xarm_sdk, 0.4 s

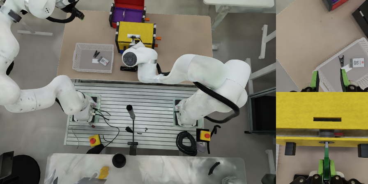R 323 19 168, 55 -2 -84, -3 -100 0, 9. L 458 350 334, 21 -14 -97, -52 -85 1, 36. Camera -173 -29 1164, 22 1 -98, 4 -100 0
right.set_servo_cartesian([322.5, 18.8, 168.4, -179.8, -33.1, -2.1])
right.set_gripper_position(88)
left.set_servo_cartesian([457.5, 350.4, 333.8, 179.5, -14.6, -31.5])
left.set_gripper_position(378)

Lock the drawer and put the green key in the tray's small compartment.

right.set_servo_cartesian([334.7, 19.5, 168.4, -179.9, -33.2, -2.0])
right.set_gripper_position(0)
left.set_servo_cartesian([457.5, 350.6, 333.9, 179.5, -14.6, -31.5])
left.set_gripper_position(375)
